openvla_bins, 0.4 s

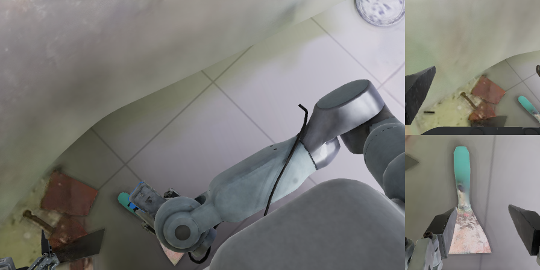R -100 162 1317, -21 2 98, 61 -78 15, 58. L -329 179 1037, -22 -64 73, 97 -25 8, 101. Camera 1445, 0 -19 -98

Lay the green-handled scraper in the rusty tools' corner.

128 128 127 128 128 128 149 128 128 128 128 128 128 255
